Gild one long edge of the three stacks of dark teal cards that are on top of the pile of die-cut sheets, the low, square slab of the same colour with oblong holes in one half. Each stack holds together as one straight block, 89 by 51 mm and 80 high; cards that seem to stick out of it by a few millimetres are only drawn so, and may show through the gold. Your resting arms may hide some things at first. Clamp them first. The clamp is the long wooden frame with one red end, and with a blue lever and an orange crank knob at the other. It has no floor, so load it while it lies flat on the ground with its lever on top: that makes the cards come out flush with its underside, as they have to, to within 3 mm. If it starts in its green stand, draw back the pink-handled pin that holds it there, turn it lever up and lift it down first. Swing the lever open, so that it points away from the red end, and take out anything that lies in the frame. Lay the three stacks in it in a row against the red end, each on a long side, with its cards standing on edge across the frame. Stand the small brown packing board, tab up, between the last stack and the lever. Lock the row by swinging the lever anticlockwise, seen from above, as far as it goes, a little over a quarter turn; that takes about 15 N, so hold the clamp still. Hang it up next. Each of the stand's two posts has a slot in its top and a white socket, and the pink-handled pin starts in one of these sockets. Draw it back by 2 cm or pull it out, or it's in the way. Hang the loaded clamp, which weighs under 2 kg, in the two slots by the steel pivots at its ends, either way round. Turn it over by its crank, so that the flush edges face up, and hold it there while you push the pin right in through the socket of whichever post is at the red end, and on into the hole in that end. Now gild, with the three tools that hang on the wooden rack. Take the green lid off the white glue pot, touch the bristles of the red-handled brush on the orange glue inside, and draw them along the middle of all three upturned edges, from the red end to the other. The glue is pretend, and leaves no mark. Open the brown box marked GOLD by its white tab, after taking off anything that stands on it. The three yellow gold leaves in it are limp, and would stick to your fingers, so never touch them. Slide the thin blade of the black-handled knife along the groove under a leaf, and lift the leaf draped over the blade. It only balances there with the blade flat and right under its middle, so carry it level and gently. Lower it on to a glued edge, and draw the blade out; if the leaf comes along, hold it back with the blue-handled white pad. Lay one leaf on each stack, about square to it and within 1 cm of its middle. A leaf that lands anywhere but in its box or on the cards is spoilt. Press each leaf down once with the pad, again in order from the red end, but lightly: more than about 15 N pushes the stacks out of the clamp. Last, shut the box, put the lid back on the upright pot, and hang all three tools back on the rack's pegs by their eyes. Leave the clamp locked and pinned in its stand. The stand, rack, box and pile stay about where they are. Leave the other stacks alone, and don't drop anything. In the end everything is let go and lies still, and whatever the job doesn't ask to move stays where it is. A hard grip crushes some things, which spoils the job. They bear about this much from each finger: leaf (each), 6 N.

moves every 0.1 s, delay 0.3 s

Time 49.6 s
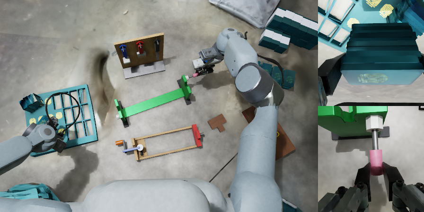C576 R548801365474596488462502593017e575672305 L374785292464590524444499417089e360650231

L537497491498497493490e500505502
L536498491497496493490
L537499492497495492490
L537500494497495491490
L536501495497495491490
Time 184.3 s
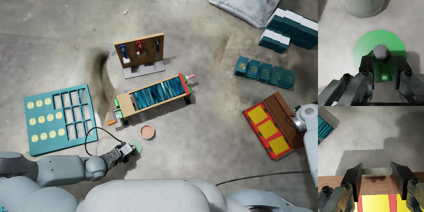C576 R666786310535591521550501414040e628690210 L471827275546582534560500420019e378695246

L504499500
L503499500
L502499501
L501499502
L501499501
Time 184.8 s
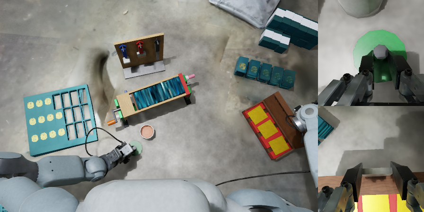C576 R666786310534592521550501414040e628690210 L472827274546582533559499420019e378696246

hold
hold
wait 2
L500500500500500500531
L500500500500500500531
L500500500500500500524
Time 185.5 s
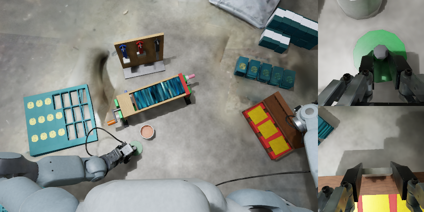C576 R666786310534592521550501414040e628690210 L472827274547582533559499420019e378696246

L500500500500500500507
hold
hold
hold
hold
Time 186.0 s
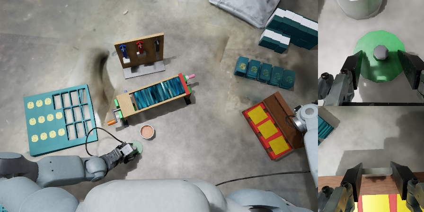C576 R666786310534592521550501414040e628690210 L472827274547582533559499420049e377695245

L497477498500499500500
L493455496501498500500
L498443503502493499495
L506442507501489498495
L511445517502486498500
L510450524503485498500e495494488
L510462526502487498500e499501492
L506473525501489499500
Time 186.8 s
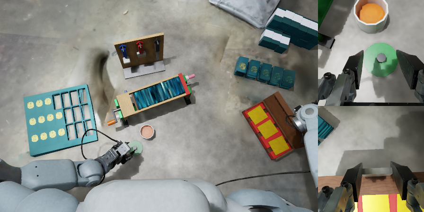C576 R666786310534592521550501414040e628690210 L471805276542581541569500428045e370685241

L505478528502490499500
L506479529502490499500
L505482531502490500500
L505482532503490500500
L504484533502490499500
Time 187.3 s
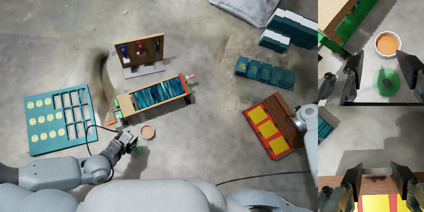C576 R666786310534592521550501414040e628690210 L474789290533579552584501445045e370685240

L504485532502491499500
L503485535503491500500
L502487534502491500500
L502487535502491500500
L501487535502490500500e514517508
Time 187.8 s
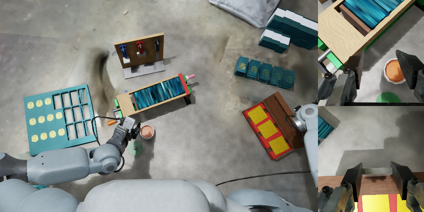C576 R666786310534592521550501414040e628690210 L477781305523577559592501462045e375691244

L502488535502490500500e516518508
L502491534502491499500
L501492534501491500500
L499492536501491500500
L501492537502491500500
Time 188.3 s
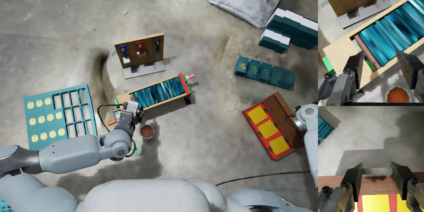C576 R666786310534592521550501414040e628690210 L479774322514575565597501478045e382699250

L499494537502491500500
L501495536502492500500
L498496537502491500500e522513512
L499498537501492500500e523513511
L498500536501492500500
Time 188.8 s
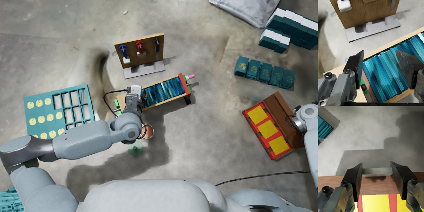C576 R666786310534592521550501414040e628690210 L480771339504574568600501493045e392705258

L498501536501492500500
L498501536501492500500
L497502536501493501500
L497504536501493501500
L497505533501493500500
